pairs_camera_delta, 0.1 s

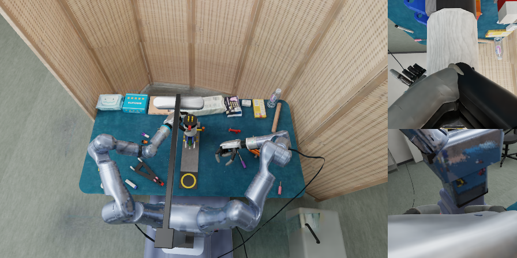R 149 173 1093, -39 92 -9, -86 -33 39, 33, tips -10 100 121, -23 125 146, -29 85 92, -45 83 82, -60 78 70. L -23 -28 1172, 89 26 38, 7 -90 44, 71, tips 0 80 130, 14 140 146, 19 65 66, 34 65 59, 50 71 53. Camera 1322, 0 -46 -89

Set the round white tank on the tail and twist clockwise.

R: position x=+0 y=+0 z=+0 rotation rx=-0.1 ry=+0.0 rz=+0.0 grip=+4 thumb thumb_x=+0 thumb_y=+0 thumb_z=-1 index index_x=+0 index_y=-1 index_z=+0 | L: position x=-1 y=+0 z=+1 rotation rx=-0.5 ry=+0.7 rz=+1.5 grip=-46 thumb thumb_x=+0 thumb_y=+0 thumb_z=+0 index index_x=+0 index_y=+0 index_z=+0 little little_x=+0 little_y=+0 little_z=+0
